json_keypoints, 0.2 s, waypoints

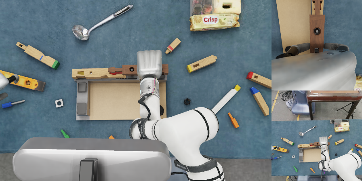R 454 -64 149, 0 18 -98, 100 4 1, 32, tips 3 97 120, -9 125 147, -17 78 93, -35 75 87, -51 83 81. L 375 368 213, -1 -28 -96, 75 -64 18, 43, tips 0 86 125, 19 124 151, 18 80 75, 34 84 73, 51 87 68. Camera 226 -42 1136, 15 0 -99, 0 -100 0
{"right": {"points": [454.3, -85.6, 267.3, 428.2, -64.7, 149.1, 480.3, -62.8, 149.4], "thumb": [3.3, 96.7, 120.0], "index": [-9.4, 125.2, 147.2], "middle": [-17.3, 78.4, 93.0], "ring": [-34.5, 74.8, 87.3], "little": [-51.3, 83.2, 81.4]}, "left": {"points": [375.7, 401.9, 328.5, 397.9, 348.1, 219.0, 351.2, 388.2, 207.7], "thumb": [-0.4, 86.4, 125.3], "index": [19.0, 123.9, 151.5], "middle": [18.3, 80.5, 75.2], "ring": [33.8, 83.6, 73.5], "little": [50.9, 86.6, 68.3]}}

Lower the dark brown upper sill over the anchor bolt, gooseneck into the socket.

{"right": {"points": [453.9, -85.7, 263.5, 443.4, -64.1, 145.5, 463.3, -63.3, 145.6], "thumb": [3.2, 96.4, 120.4], "index": [-9.4, 125.1, 147.2], "middle": [-17.4, 78.4, 93.1]}, "left": {"points": [375.9, 402.0, 328.6, 400.1, 346.4, 219.6, 349.5, 389.9, 207.4], "thumb": [-0.6, 86.9, 124.6], "little": [50.8, 86.6, 68.2]}}
